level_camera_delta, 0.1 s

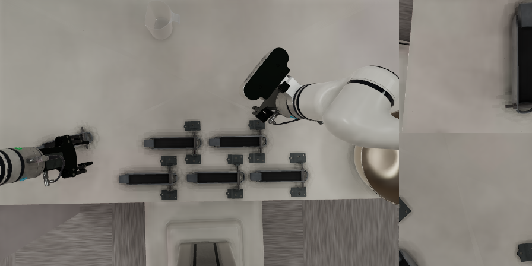R 151 649 89, -16 98 12, 61 0 79, 30. L -264 635 -29, 27 96 6, -18 -1 98, 44. Camera 720, 0 100 3, 100 0 0

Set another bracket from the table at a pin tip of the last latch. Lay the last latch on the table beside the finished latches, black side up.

R543509539504491499501 L463493523500491494501
